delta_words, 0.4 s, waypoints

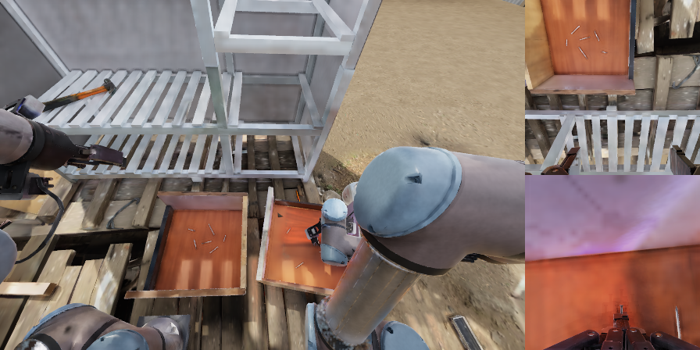R 305 841 274, 21 98 4, -25 9 -96, 1. L -371 344 283, -1 88 47, -100 0 -2, 87. Camera 897, 1 81 59, 100 -1 0

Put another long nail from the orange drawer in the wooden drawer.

R left 26 up 74 near 6 tipaway 0 close 1 L open 1
